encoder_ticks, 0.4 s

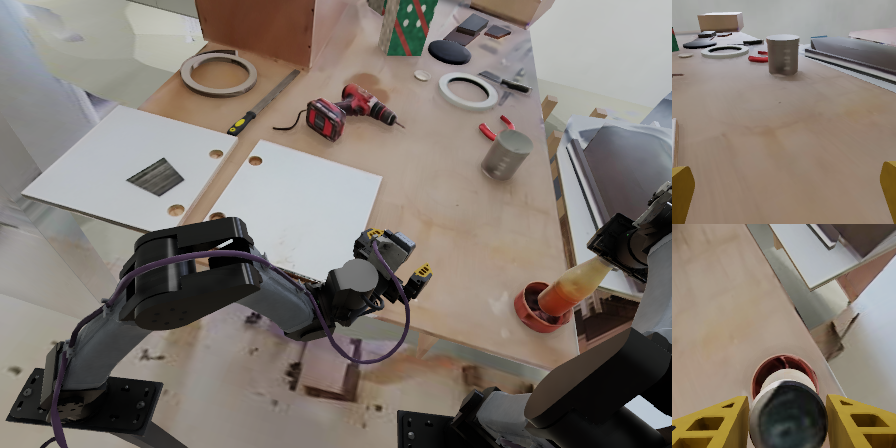R joints -38 74 73 -49 0 0, 271 -524 244, 50 -39 -77, -62 -79 0, 35. L joints -67 130 68 59 -29 -2, 296 -189 128, 79 -62 -4, -62 -79 2, 92. Camera -119 -17 706, 62 -5 -78, 8 -99 13
1614,2892,2874,1489,2048,2044,35,1282,3524,2817,2723,1716,2022,92

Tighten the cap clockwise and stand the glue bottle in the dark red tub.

1619,2856,2779,1581,2049,2051,20,1282,3524,2817,2723,1716,2022,93
